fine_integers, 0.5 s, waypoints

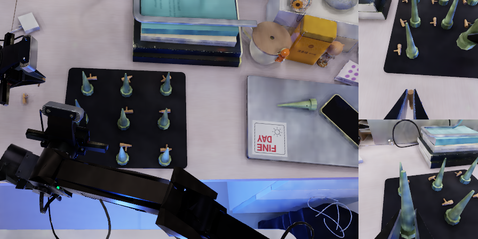R 317 136 87, 91 -21 -35, -21 -98 5, 16. L 409 235 80, 7 -73 -68, -100 -7 -2, 7. Camera 1 4 849, 38 -11 -92, -1 -99 11
31707,13603,8669,24446,-2094,16893,1645,40853,23478,7968,18092,-16923,8050,713

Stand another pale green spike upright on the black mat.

33105,13388,3869,24063,-2365,17434,443,41051,23276,7568,18070,-16129,8458,0
